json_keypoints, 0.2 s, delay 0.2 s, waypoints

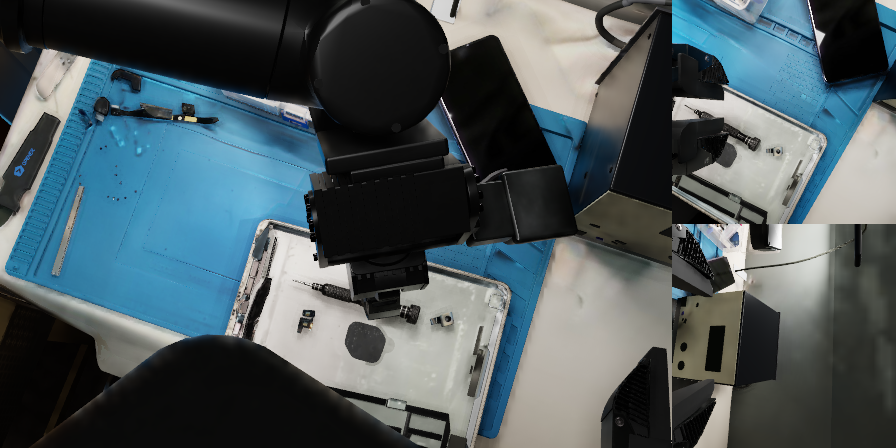R 268 -226 211, 95 14 -27, 15 -99 2, 82. L 268 22 57, -1 1 -100, -89 -46 0, 19. Camera 154 16 838, 17 6 -98, 31 -95 0
{"right": {"points": [153.7, -242.9, 243.8, 260.0, -175.1, 210.3, 275.7, -276.3, 212.2]}, "left": {"points": [269.3, 20.7, 176.6, 251.0, 12.7, 56.7, 285.7, 30.8, 56.6]}}

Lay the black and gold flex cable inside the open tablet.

{"left": {"points": [275.7, 41.8, 181.3, 257.1, 33.0, 61.4, 293.2, 51.7, 61.3]}}
